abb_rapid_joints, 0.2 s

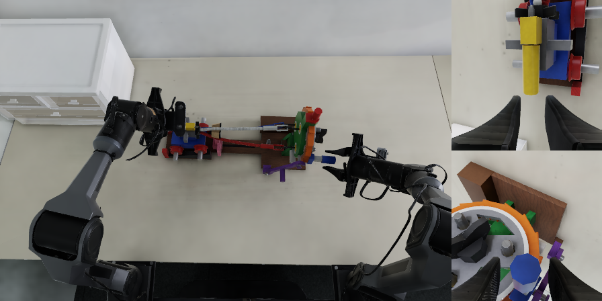R joints -22 97 -36 75 55 2, 312 -237 113, 43 66 -61, -86 9 -50, 37. L joints -12 94 -73 -4 51 85, 382 206 188, 36 -11 -92, -93 5 -37, 18. Camera -11 4 989, 37 5 -93, 2 -100 -4
T_ROB_R: MoveAbsJ [-21.5,96.7,-36.3,74.8,54.7,2.3], vmax, fine, tool0;
T_ROB_R: g_MoveTo 37.3;
T_ROB_L: MoveAbsJ [-11.8,94.3,-73.1,-3.7,50.9,85.4], vmax, fine, tool0;
T_ROB_L: g_MoveTo 18.3;

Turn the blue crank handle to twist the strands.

T_ROB_R: g_MoveTo 31.8;
T_ROB_L: g_MoveTo 17.9;
